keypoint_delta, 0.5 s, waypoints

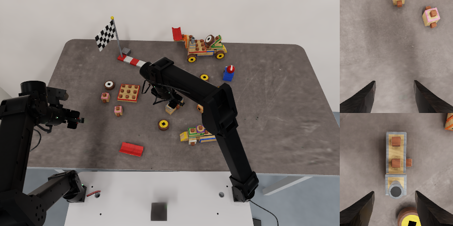R 2 746 512, 17 97 20, 76 0 -65, 47. L -356 663 372, 9 91 41, 98 0 -21, 44. Camera 836, 1 86 52, 100 -1 0

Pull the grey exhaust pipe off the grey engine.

R508540507498501502505500497 L500500500504499499495499501
